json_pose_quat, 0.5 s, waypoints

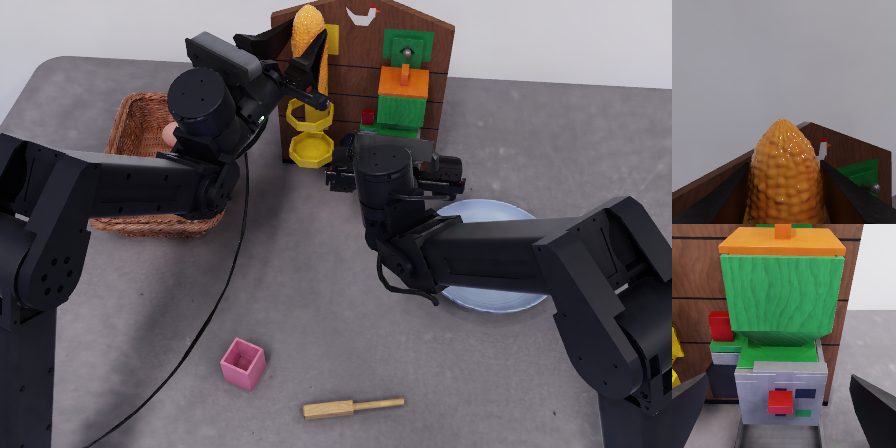R 504 -45 140, 97 -3 -25, -3 -100 -1, 86. L 551 77 286, 81 -51 31, -53 -85 0, 41. Camera -131 -16 743, 64 5 -77, 9 -100 0
{"right": {"position": [0.504, -0.045, 0.140], "rotation": [0.006, 0.789, -0.016, 0.614], "gripper": 0.086}, "left": {"position": [0.551, 0.077, 0.286], "rotation": [0.222, 0.564, -0.164, 0.779], "gripper": 0.041}}

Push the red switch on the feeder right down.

{"right": {"position": [0.501, -0.046, 0.135], "rotation": [0.014, 0.794, -0.014, 0.607]}, "left": {"position": [0.551, 0.076, 0.286], "rotation": [0.223, 0.563, -0.164, 0.778], "gripper": 0.000}}
